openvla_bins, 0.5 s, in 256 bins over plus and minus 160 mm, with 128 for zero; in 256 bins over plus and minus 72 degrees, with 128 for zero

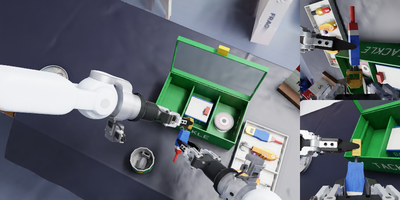R 95 118 904, -47 -41 78, 79 19 58, 32. L 103 61 903, 77 22 60, -55 -25 80, 26. Camera 1026, 0 -38 -92

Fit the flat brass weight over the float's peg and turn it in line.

128 128 128 128 128 128 56 126 134 128 128 128 128 42
